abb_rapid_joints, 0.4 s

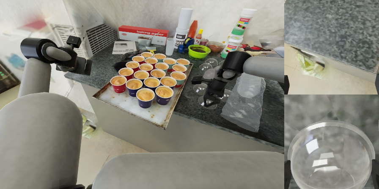R joints -55 68 -58 -115 14 66 -56, 450 -292 23, 0 0 -100, 84 -54 1, 80. L joints -10 37 24 -133 57 89 19, 546 342 151, 73 12 -67, -2 -98 -20, 89. Torso joints 557. Base. Camera 63 58 446, 71 -2 -70, -2 -100 1
T_ROB_R: MoveAbsJ [-55.3,67.7,-58.0,-115.3,14.0,65.9,-56.2], vmax, fine, tool0;
T_ROB_R: g_MoveTo 79.9;
T_ROB_L: MoveAbsJ [-9.9,37.2,23.7,-132.8,57.0,89.3,19.4], vmax, fine, tool0;
T_ROB_L: g_MoveTo 88.9;
Set_torso [557.0];
Set_base [0.0,0.0,0.0];

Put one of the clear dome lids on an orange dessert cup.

T_ROB_R: MoveAbsJ [-58.3,68.4,-58.2,-116.1,14.0,66.4,-60.4], vmax, fine, tool0;
T_ROB_R: g_MoveTo 78.4;
